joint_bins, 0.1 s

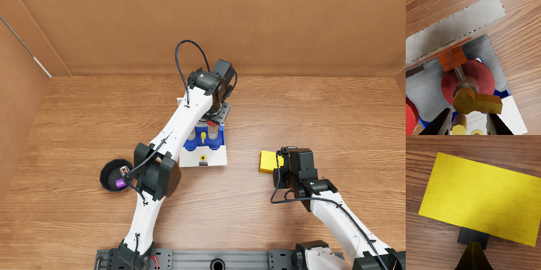R joints 9 68 31 -21 1 3, 277 -213 80, 51 5 -86, 9 -100 0, 0. L joints -29 131 134 -80 -2 -4, 434 24 183, 21 -7 -98, -40 -91 -2, 30. Camera -18 47 923, 46 1 -89, 1 -100 -1

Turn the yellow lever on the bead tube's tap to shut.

128 128 128 128 128 128 1 128 126 124 131 127 112 82
